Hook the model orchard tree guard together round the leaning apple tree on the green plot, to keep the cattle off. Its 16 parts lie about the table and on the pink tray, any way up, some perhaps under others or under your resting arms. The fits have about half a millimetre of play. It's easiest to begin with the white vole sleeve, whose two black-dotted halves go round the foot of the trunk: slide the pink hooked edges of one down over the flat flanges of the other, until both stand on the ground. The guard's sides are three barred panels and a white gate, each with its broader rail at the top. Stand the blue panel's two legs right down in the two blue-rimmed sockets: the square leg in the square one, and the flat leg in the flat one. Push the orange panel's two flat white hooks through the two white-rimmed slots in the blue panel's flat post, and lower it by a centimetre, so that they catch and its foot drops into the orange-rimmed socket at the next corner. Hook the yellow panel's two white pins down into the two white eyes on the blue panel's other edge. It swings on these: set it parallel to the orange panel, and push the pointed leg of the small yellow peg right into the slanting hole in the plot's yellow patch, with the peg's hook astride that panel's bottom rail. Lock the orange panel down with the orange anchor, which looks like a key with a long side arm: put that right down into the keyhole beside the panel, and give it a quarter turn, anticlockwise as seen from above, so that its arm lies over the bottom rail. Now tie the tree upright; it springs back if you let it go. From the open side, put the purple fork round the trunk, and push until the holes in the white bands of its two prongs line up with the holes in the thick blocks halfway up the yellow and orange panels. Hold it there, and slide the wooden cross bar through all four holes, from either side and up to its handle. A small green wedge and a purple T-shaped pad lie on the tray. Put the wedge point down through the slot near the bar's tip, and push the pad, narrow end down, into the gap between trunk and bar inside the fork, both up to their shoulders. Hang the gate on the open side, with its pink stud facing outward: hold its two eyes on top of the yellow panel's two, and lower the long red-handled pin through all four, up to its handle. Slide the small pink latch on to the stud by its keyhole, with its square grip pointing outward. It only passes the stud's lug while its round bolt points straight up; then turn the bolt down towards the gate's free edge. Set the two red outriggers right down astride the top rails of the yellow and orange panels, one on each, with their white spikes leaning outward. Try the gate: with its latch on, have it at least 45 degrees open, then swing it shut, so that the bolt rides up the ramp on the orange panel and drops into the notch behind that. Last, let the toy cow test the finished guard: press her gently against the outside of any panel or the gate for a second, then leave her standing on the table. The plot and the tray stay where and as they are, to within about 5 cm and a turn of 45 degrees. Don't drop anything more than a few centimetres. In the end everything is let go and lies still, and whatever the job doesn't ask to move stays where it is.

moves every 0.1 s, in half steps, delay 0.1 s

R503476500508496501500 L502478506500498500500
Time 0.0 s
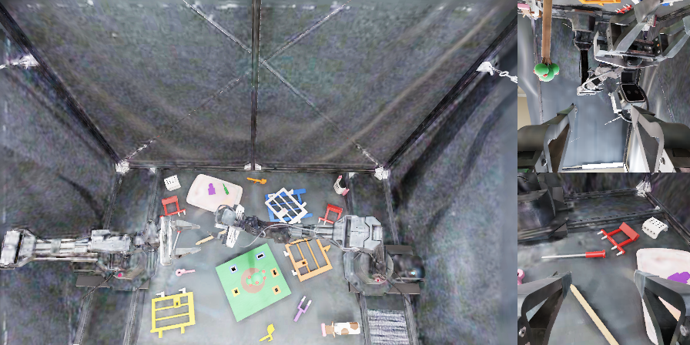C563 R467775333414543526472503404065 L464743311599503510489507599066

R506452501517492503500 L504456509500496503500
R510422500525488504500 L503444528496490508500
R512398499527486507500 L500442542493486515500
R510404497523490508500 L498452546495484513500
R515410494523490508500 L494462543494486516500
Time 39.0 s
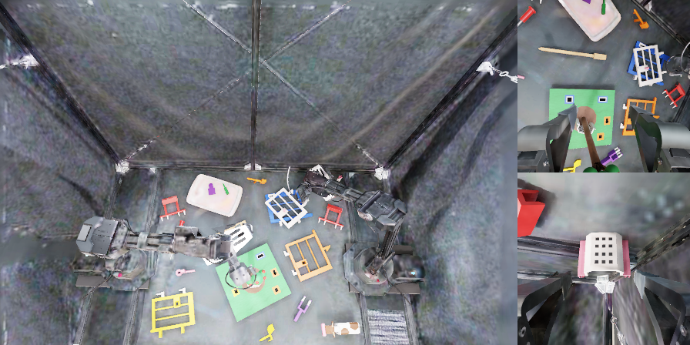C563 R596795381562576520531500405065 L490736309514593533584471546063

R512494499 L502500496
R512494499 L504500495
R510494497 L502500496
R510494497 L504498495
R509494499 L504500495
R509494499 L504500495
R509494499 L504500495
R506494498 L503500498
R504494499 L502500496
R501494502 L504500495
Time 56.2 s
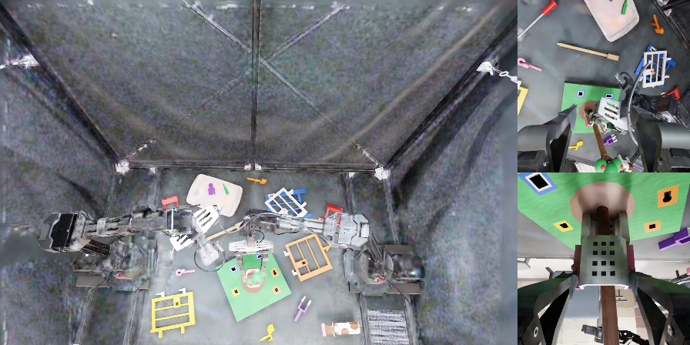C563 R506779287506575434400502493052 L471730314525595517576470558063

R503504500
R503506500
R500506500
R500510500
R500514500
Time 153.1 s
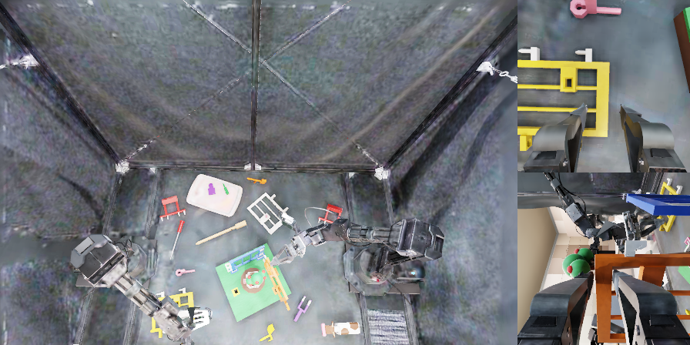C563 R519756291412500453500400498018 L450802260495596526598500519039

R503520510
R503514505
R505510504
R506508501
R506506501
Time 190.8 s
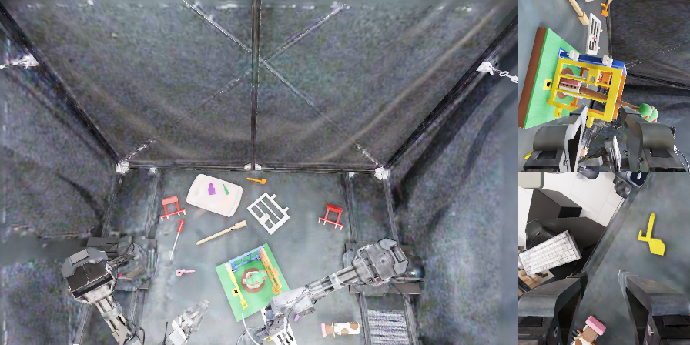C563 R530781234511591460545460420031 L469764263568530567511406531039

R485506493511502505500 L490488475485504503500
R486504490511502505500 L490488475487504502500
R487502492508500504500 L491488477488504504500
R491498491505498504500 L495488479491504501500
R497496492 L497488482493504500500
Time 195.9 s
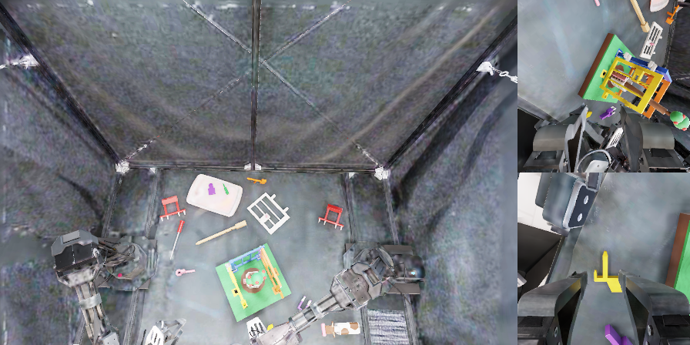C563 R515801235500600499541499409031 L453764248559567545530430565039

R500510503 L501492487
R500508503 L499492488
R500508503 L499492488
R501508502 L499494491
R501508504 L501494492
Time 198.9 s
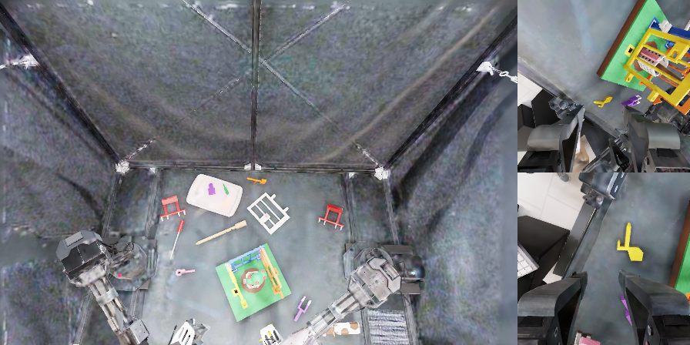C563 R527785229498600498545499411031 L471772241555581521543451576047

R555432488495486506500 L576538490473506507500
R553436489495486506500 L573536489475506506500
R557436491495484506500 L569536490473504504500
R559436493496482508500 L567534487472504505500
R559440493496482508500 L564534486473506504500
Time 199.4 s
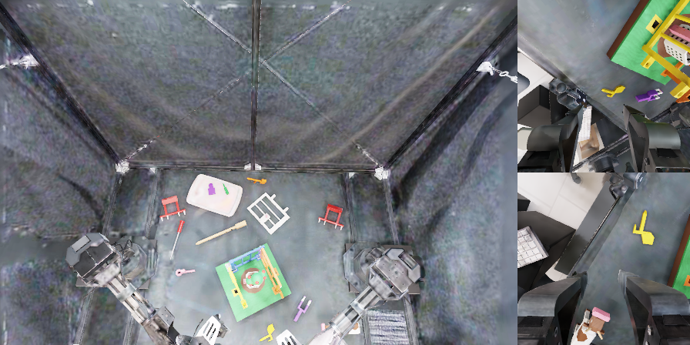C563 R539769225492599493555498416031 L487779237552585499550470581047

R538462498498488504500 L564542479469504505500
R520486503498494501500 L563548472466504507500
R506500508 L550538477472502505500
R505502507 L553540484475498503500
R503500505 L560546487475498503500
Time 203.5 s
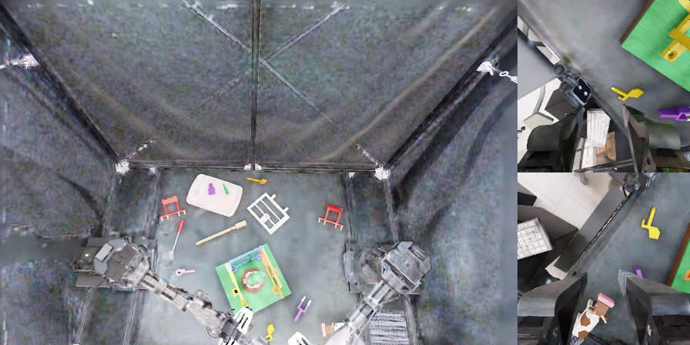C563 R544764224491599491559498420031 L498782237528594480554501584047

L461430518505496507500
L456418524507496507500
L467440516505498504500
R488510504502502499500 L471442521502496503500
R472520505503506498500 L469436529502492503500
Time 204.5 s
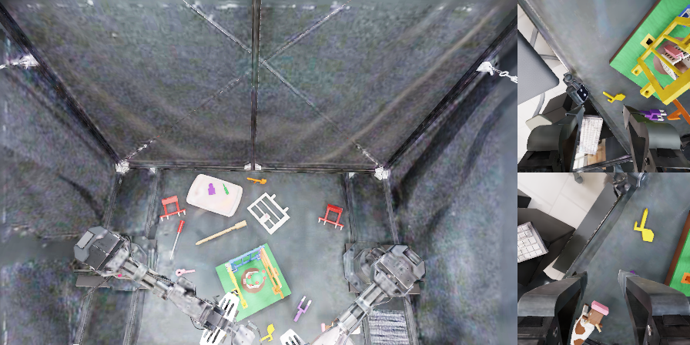C563 R538770226493600493555499417031 L488761249523597487547500588047

R456532507502508499500 L494452543498486497500
R464528504502508499500 L501462539497488495500
R467526502502506499500 L506470535495488493500
R468526503502506499500 L506472533496488491500
R471522504 L507476530497488492500
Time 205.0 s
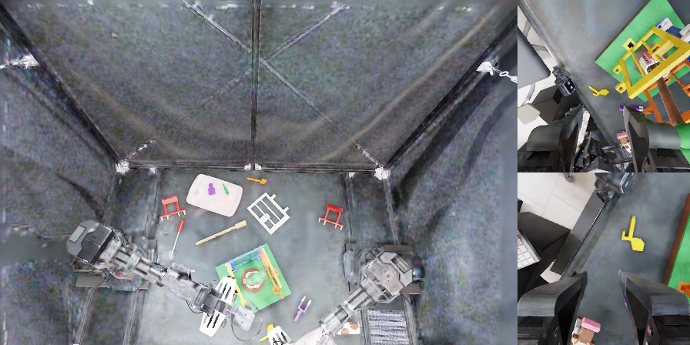C563 R530778229495600497550500413031 L489751259529595488538500593047

R475518503500506500500 L502484523497490495500
R480514500 L500490520499492498500
R482512498 L498494518499494498500
R484512499500502500500 L497494517499494498500
R483510500 L497492517499494498500
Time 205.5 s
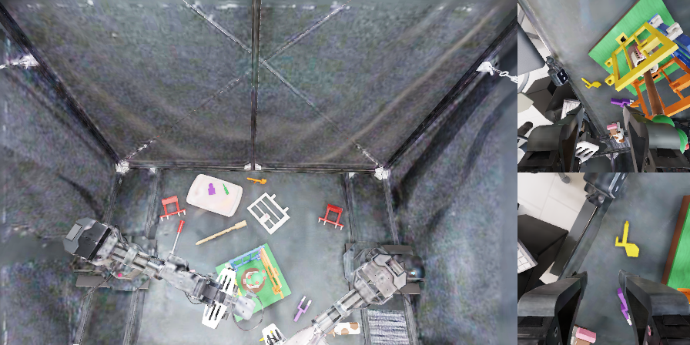C563 R527782230496600497548500412031 L491748262533594488534501594047

R483510500500504500500 L498496518497492500500
R486506498 L497500512
R489502495 L495502506
R493500493 L492504503
R494500495 L491504501
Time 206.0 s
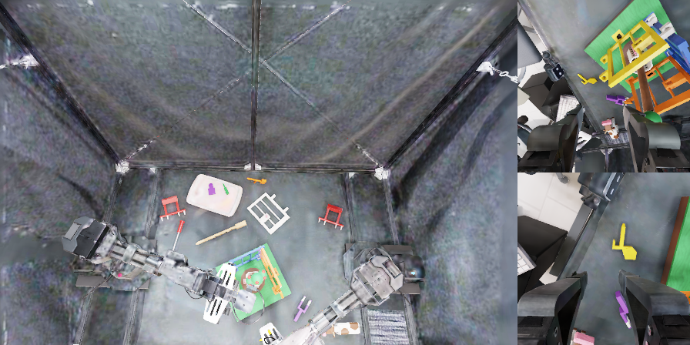C563 R525783231496600498547500412031 L492747264534593487531501595047

R494498495 L491504501
R498500497 L491504501
L492504503
L494506502
L496504501
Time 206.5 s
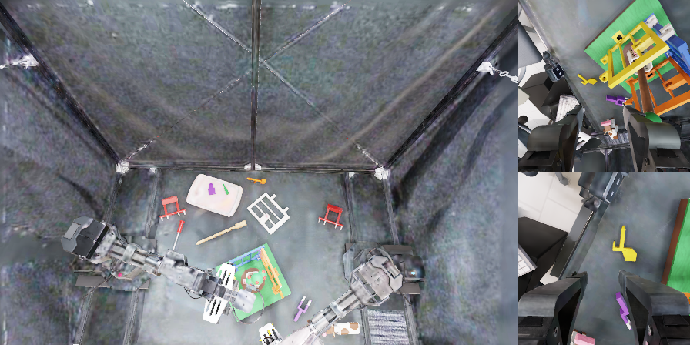C563 R525783230496600497546500411031 L491747265534593488531502595047

L496502501
L496502501
L496502501
L496504501
L496504501
hold
R487518507500502500500 L506490518499496496500
R475534510500506497500 L514482537496490491500
R468546518502508496500 L521472554495486486500
R465548523502508496500 L520472559495486486500
R470558519500508497500 L525472563496488483500
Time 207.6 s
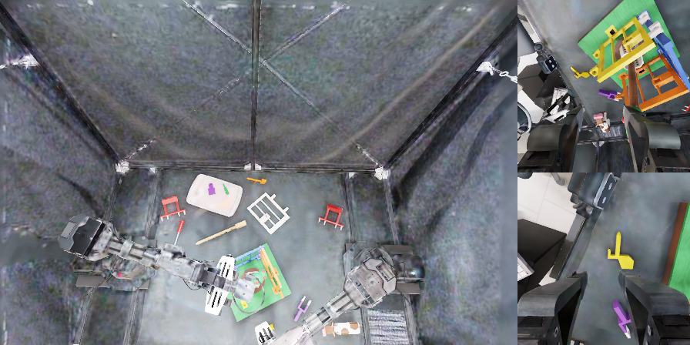C563 R520790233497600499543500410031 L494743272541590488524502597047

R476568517500506497500 L528470566498490480500
R480568514502506499500 L528472566498490480500
R491552511 L519480548498494484500
R499530508 L518486539501496487500
R505514507 L519488533502500489500
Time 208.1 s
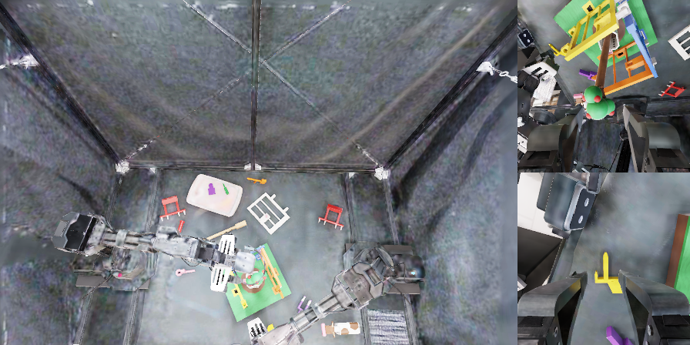C563 R515801234497600499540500408031 L499737285554584489517502599047

R507508507 L518492532502500489500
R506506508 L515492531503498490500
R509506509 L510494525501498492500
R507506507 L508496519501500494500
R507506507 L507498517501500494500
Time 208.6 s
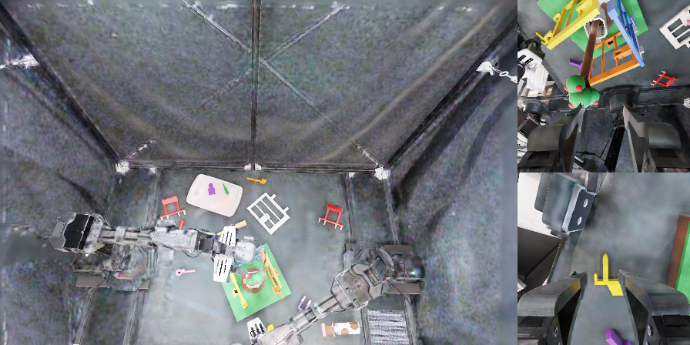C563 R515801234497600499540500408031 L502735290560580491515500599047

R506506508 L509498516
R506506508 L509498516502500496500
R507506507 L509498516504500495500
R507506507 L507498510
R507506507 L503500505
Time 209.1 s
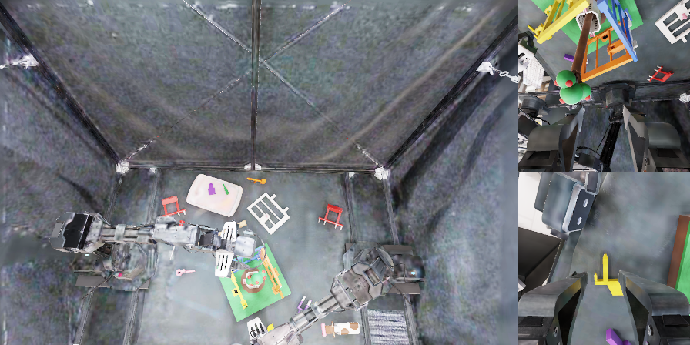C563 R515801234497600499540500408031 L504734293562578492515499599047

R506506508
R506506508
R503504505
R503504505
R503504505
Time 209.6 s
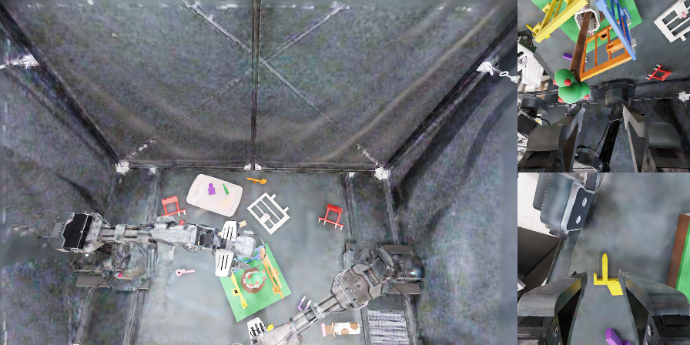C563 R515801235497600499540500408031 L504734293563577492515498599047

R503504505
R506504505
R503502505
hold
hold
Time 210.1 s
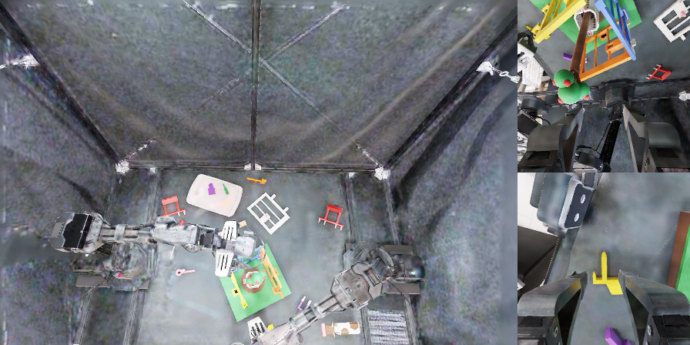C563 R516802235498600500539500408031 L504734293563577492515498599047

hold
R515478494499498498500 L500496473500510500500
R531458488499496498500 L500492448501520502500
R542434480496494501500 L498492425502526503500
R551420471495492503500 L500488407502530503500
R553422467495490503500 L500490404504530502500
R556424468495488503500 L502496407504528502500
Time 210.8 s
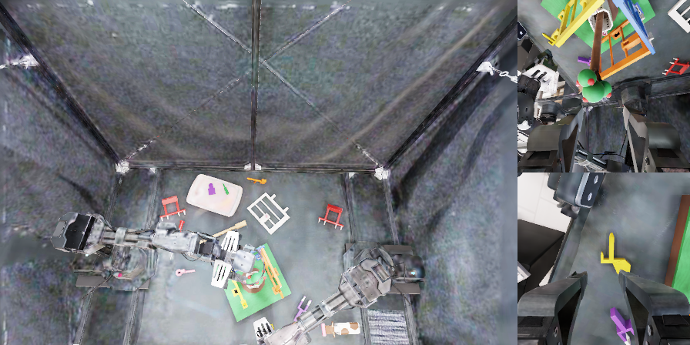C563 R523792233499600499542499409031 L503733281559579484532496595047

R557426469493488505500 L505504408502526503500
R558424471493488505500 L504510406501528502500
R541446478495492503500 L503506436500518500500
R544450479495490503500 L507514438498516501500
R549444479495488503500 L511524433498516501500
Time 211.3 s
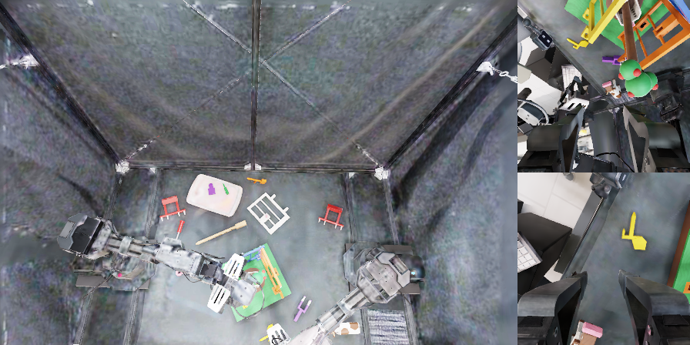C563 R532780230497600496547498412031 L503736266555580476546495589047

R560430474493486507500 L513532419500518500500
R545450477496488505500 L510520439500514500500
R545452477495486506500 L512530445498512501500
R550448481493486507500 L519540447498508501500
R560436477493482510500 L519552437498508501500
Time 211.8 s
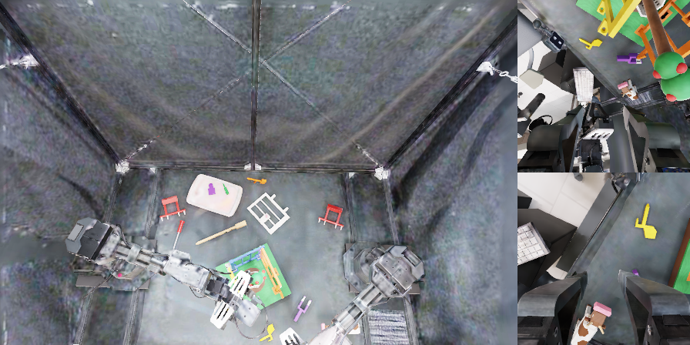C563 R541769226493599492554497416031 L506743255551581472554495584047

R545454480496486508500 L510536449498508501500
R546458482494484509500 L509546457
R552452483493482510500 L512560462497502502500
R560438477490478514500 L515576455
R545458480494482509500 L507554465
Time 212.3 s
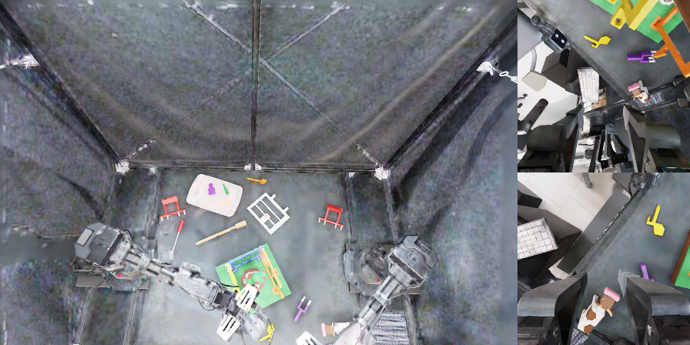C563 R551758223487598486563497422031 L510754247551581470557496582047

R525482487498490504500 L507554468498502504500
R509498496 L508566470496500505500
R505500497 L509582464496498505500
R507500495 L503556470
R507500495 L501556470
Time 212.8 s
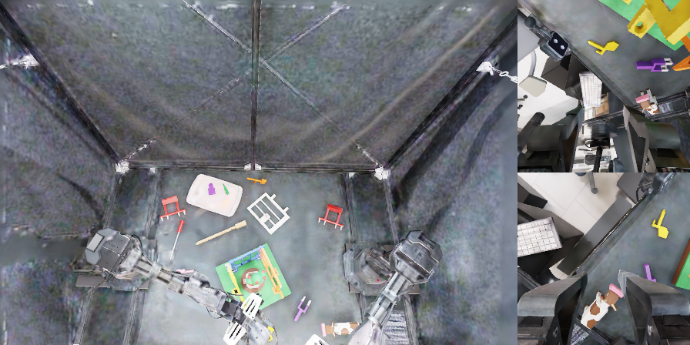C563 R554756222486598484565497424031 L512766243549581469556498583047

R507500495 L502566472
R507498495 L502582469498500504500
R507498495 L500556476
R507498495 L496558478497498502500
R507498495 L497566475
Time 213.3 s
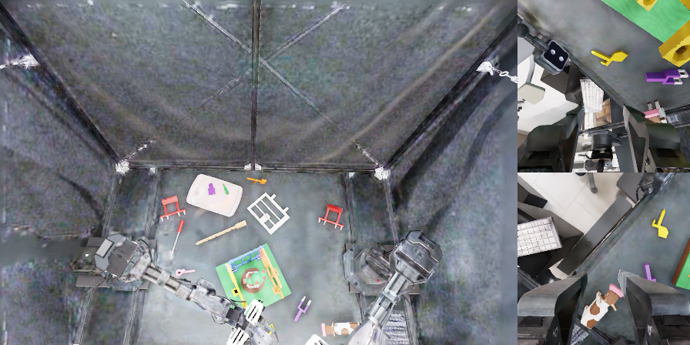C563 R554756222486598484565497424031 L514780239549581468556499583047

R507498495 L497576472
R507498495 L494556475
R503498498 L493548480498500504500
L496546483
L496542483
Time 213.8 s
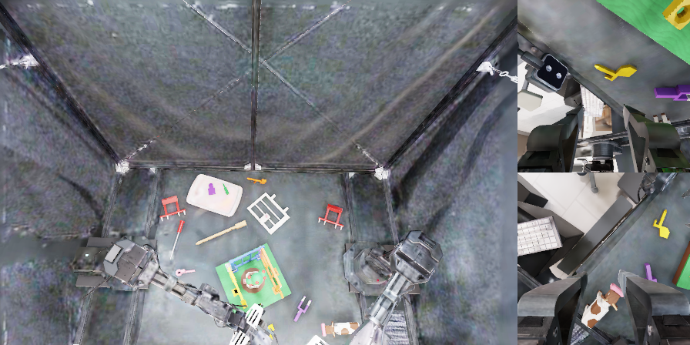C563 R554755221486598484566497425031 L514792236549581468555500584047

L496536483
L494528485
L494524485
L495520486
L493522487
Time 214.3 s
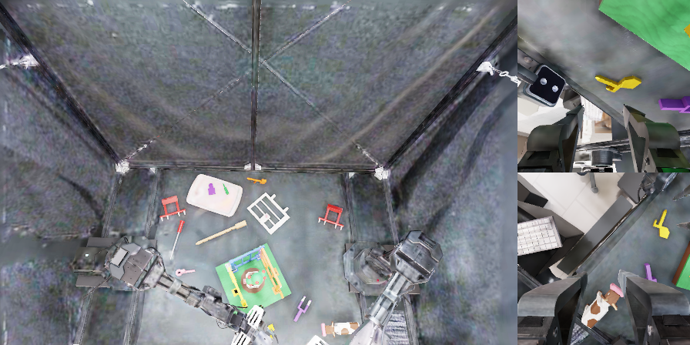C563 R554755221486598484566497425031 L515798236549581468554500584047

L492520486
L492520486
L493514487
L493506487
L492502489
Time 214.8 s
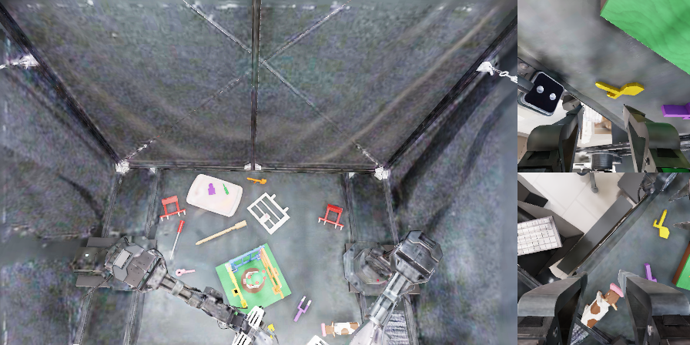C563 R554755221486598484566497425031 L515801235549581468554500584047

L492502489
L492502489
L492502489
L492502489
L495502489
L495502493
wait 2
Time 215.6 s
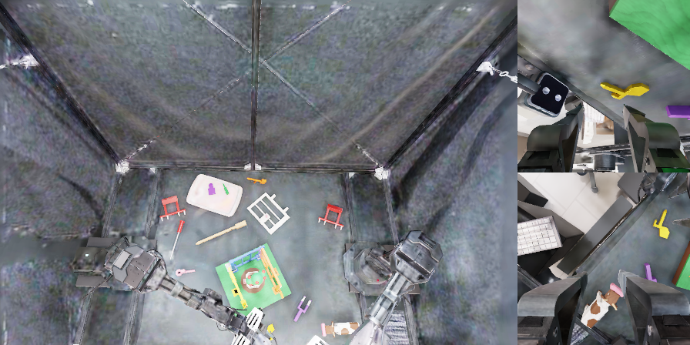C563 R554755221486598484566497425031 L514801234548582468555501584047

hold
L501478502
L504452502500500503500
L506424505498500504500
L513392505496500501500
L516386508
L512386513498500497500
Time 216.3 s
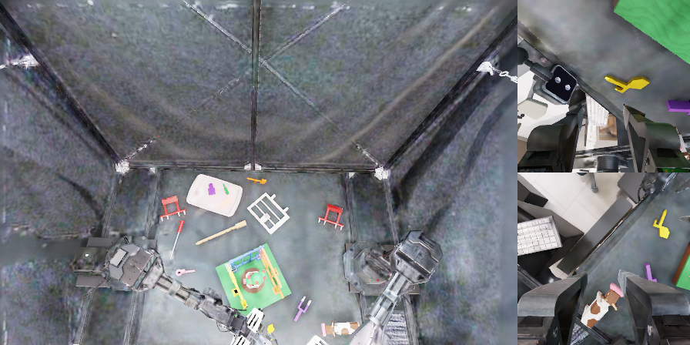C563 R554755221486598484566497425031 L512794234543585468556503582047

L510386520498500497500
L507384524498502497500
R490512503502504496500 L505384528
R476524505504508495500 L501386529497500495500
R464534508507512493500 L498388531
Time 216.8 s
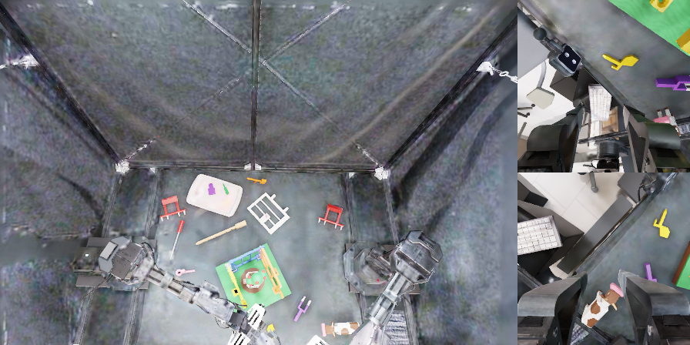C563 R554757221487598485566497425031 L511775237540586467558504581047

R448546513509518491500 L497388537497498495500
R437554518509522489500 L495390541497496495500
R433560523511522487500 L493392545497496495500
R431560524509522489500 L491398549497494492500
R434558525507520490500 L487402551497494492500
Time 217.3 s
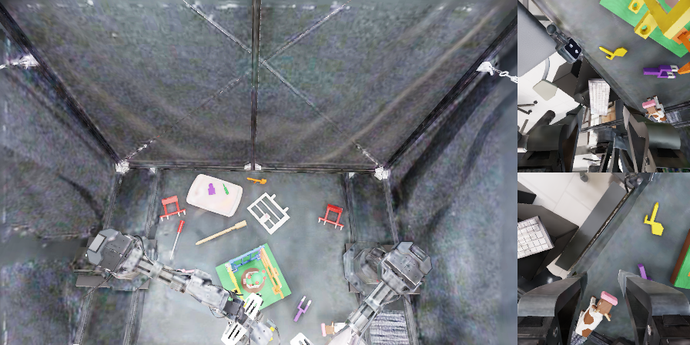C563 R543768225493600494556498417031 L508757244540586467558505582047

R436556524507520493500 L489410550499494491500
R451540518504514495500 L495428541498494494500
R456532517502512496500 L496438540500492493500
R459528515502510499500 L496446540500492493500
R460528514502508499500 L498446538499492491500
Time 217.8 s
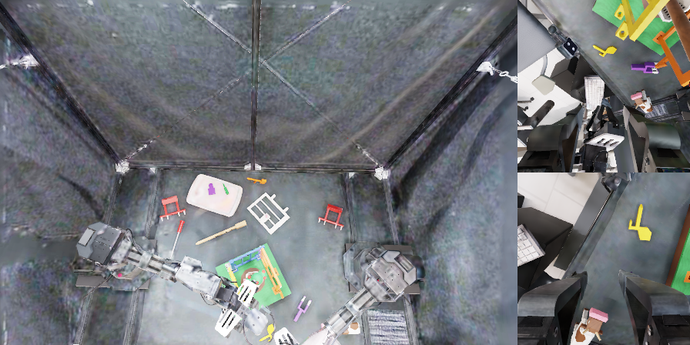C563 R534777228498600498548499412031 L505747251542585469555503583047

R465522513502508499500 L500454537497492492500
R469518512500506500500 L500462532497492495500
R473516510 L500470527498494497500
R475514510500506500500 L497474524498494497500
R477512509 L499472523499494496500
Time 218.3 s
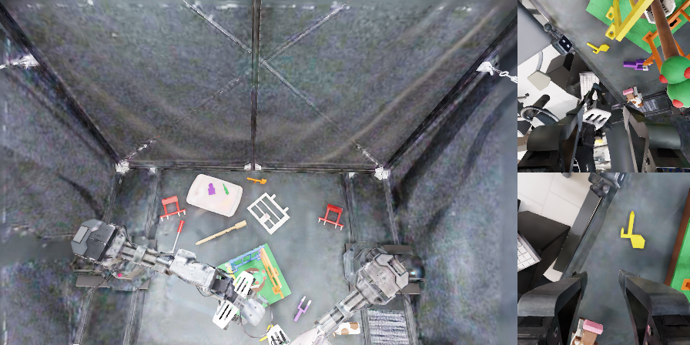C563 R530781230498600498546499411031 L504742256545584470553502585047

R477512509 L497474524499494496500
R475512510 L497476524498494497500
R480510510 L500478520498494497500
R486504508 L500486517
R489502505 L499488513
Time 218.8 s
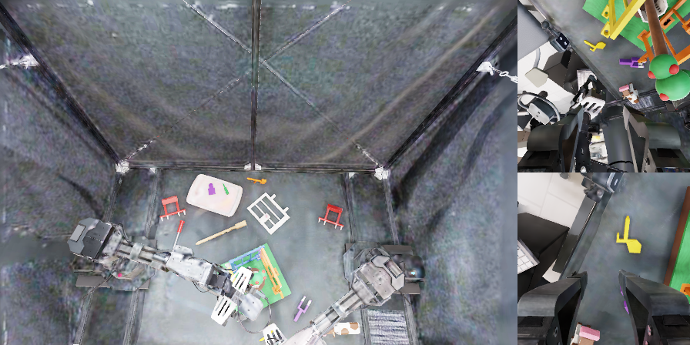C563 R528783230499600499545499411031 L504739258547583470552501585047

R491502504 L500490510
R491502504 L500490510
R491502504 L500490510
R491502504 L500490510
R492500506 L503488510
R493500505 L503490510
L501492509
L500490507
